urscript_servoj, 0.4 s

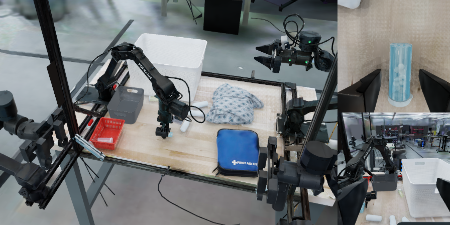R joints 0 22 45 -25 0 0, 9 -239 367, 3 100 -4, 100 -3 0, 80. L joints -24 124 89 -55 1 -31, -177 101 19, 0 0 -100, -100 -9 0, 42. Camera -1148 -154 976, 75 18 -64, 24 -97 1
servoj([0.0029, 0.3845, 0.7779, -0.4297, 0.0019, -0.0025]) # right
rq_move(0) # right
servoj([-0.4151, 2.1668, 1.5451, -0.9539, 0.0167, -0.5398]) # left
rq_move(121) # left

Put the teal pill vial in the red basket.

servoj([-0.4151, 2.1703, 1.5338, -0.9369, 0.0172, -0.5471]) # left
rq_move(120) # left
